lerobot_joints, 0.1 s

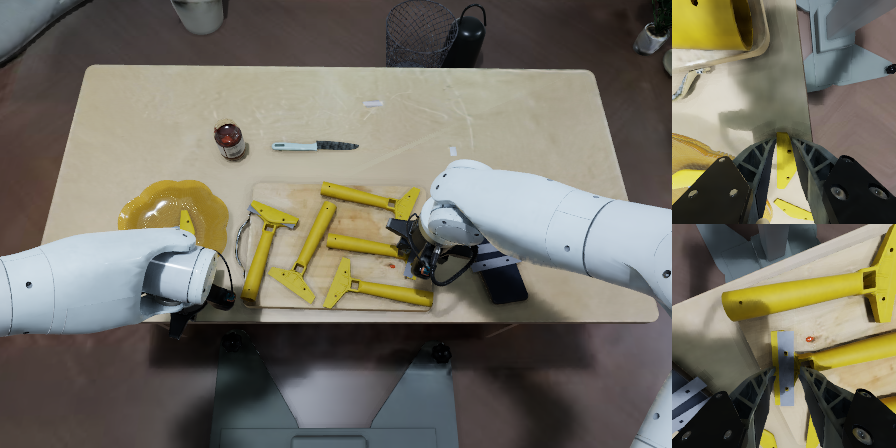R joints 15 -63 -51 -89 0 -18 38, 438 -137 48, 3 8 -100, 28 96 9, 26. L joints -10 -36 49 -111 -20 44 -41, 321 272 13, 3 17 -99, -99 13 0, 17. Camera 154 11 851, 38 1 -93, 6 -100 2
{"right_j1.pos": 15.0, "right_j2.pos": -62.7, "right_j3.pos": -51.2, "right_j4.pos": -88.9, "right_j5.pos": -0.1, "right_j6.pos": -17.9, "right_j7.pos": 38.2, "right_grip.pos": 34, "left_j1.pos": -10.2, "left_j2.pos": -36.3, "left_j3.pos": 49.3, "left_j4.pos": -111.3, "left_j5.pos": -20.0, "left_j6.pos": 44.1, "left_j7.pos": -40.7, "left_grip.pos": 21}

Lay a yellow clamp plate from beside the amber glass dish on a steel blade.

{"right_j1.pos": 15.7, "right_j2.pos": -62.5, "right_j3.pos": -51.2, "right_j4.pos": -89.3, "right_j5.pos": 0.2, "right_j6.pos": -18.0, "right_j7.pos": 38.5, "right_grip.pos": 33, "left_j1.pos": -10.9, "left_j2.pos": -36.0, "left_j3.pos": 49.5, "left_j4.pos": -111.8, "left_j5.pos": -19.9, "left_j6.pos": 44.2, "left_j7.pos": -41.2, "left_grip.pos": 16}
